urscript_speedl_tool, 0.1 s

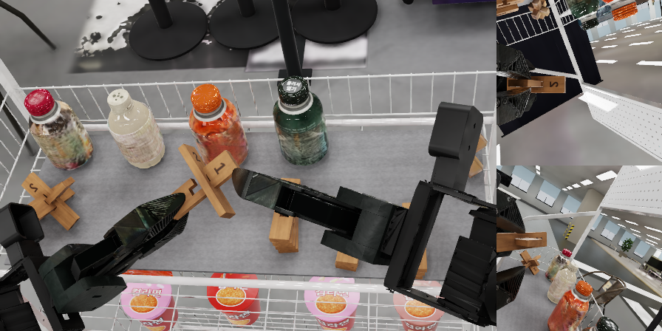R -105 552 392, -82 13 56, 38 85 36, 41. L -188 571 384, 87 -36 35, -21 -89 -41, 8. Camera 733, -16 79 59, 98 19 0

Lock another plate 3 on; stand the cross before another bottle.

speedl(in_tool([-0.034, 0.023, -0.003, -0.59, 0.11, -0.24]), a=5) # right
rq_move(142) # right
speedl(in_tool([0.017, 0.006, -0.017, 0.10, -0.29, 0.63]), a=5) # left
rq_move(255) # left
